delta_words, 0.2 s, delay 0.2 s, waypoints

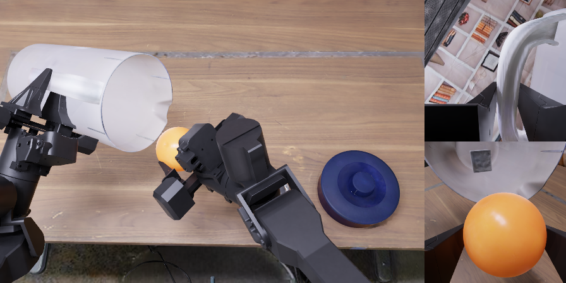R -52 597 266, -65 50 57, 66 2 75, 69. L -227 466 320, 29 -31 90, 52 85 13, 15. Camera 794, 0 90 43, 100 0 0

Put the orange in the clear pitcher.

R right 12 up 68 away 46 tipaway 3 ccw 2 tipleft 3 close 40 L right 0 tipright 1 close 15
